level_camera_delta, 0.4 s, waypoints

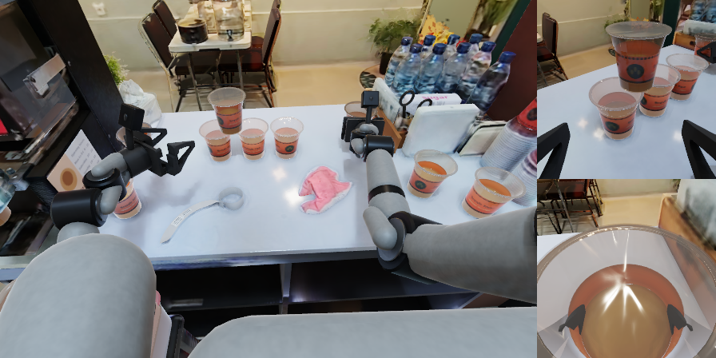R 267 478 698, 7 35 93, 100 0 -8, 65. L -219 369 490, 54 15 83, 84 0 -55, 89. Base. Camera 530, -1 72 70, 100 2 0

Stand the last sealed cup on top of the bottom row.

R487448489501500499495 L500500500500500500501 B500500500
